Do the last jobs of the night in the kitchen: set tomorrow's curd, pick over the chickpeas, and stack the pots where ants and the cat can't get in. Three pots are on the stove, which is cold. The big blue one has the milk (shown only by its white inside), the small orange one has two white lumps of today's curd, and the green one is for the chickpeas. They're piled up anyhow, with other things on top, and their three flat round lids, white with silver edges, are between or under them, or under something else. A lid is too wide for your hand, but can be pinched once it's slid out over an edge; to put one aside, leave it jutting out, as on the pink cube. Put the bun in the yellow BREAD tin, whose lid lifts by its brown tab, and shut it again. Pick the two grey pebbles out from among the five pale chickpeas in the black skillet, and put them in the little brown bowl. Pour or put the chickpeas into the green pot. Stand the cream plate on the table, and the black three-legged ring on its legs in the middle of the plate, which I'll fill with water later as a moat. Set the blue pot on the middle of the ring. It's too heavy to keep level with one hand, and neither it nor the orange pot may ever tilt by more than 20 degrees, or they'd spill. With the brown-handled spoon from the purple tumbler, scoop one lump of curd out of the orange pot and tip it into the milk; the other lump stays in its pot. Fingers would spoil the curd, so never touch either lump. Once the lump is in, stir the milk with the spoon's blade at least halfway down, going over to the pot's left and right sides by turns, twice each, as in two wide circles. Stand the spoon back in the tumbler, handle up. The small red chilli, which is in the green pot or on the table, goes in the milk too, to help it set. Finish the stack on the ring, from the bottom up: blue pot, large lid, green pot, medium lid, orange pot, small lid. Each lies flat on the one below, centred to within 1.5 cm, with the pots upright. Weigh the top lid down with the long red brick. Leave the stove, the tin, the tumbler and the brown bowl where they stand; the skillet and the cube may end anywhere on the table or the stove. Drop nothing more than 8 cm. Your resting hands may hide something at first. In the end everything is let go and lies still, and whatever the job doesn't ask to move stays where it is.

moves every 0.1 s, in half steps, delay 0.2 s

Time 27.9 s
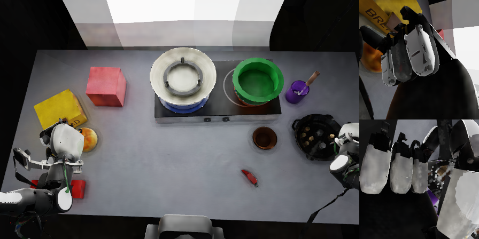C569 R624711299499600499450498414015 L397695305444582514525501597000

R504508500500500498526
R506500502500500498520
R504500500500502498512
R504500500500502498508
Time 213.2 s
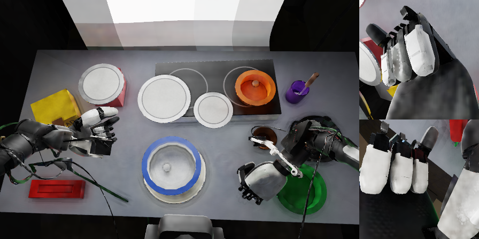C569 R545712283515598485570500571037 L446681324558516580491599487024

R500514502
R500506502
hold
hold
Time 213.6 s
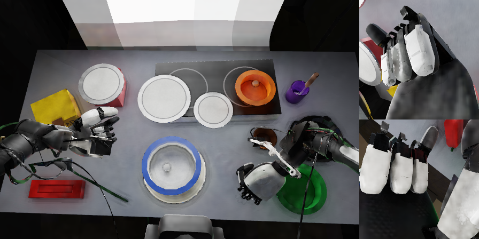C569 R545714283515598485570500571037 L446681324558516580491599487024

hold
R500504502
R500506502
R500504502500500500495
R498504502500500500495
R498504500500500500492
R496504500500500502492
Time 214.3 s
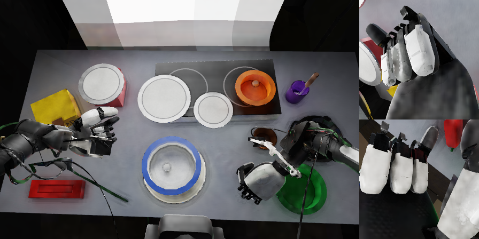C569 R545714283515598485571501571035 L446681324558516580491599487024

R498502498500500502492
R498502498500500500492
R498502498500500500492
R498500496500500500492
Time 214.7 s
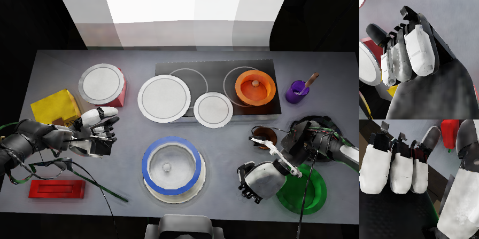C569 R546715284514598485571500570025 L446681324558516580491599487024

R498500496498500500492
R498500496498500500492
R500498498500498500493
R500498498500498500495
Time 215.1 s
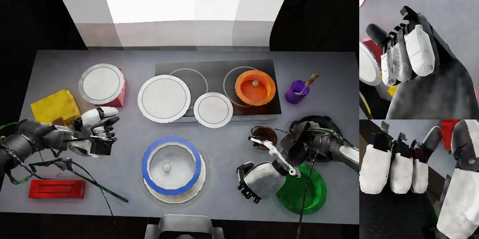C569 R546715284514598486571500570014 L446681324558516580491599487024

R500498498498500500495
R500498500500500500495
R502498502500500500495
R504472502500500500506
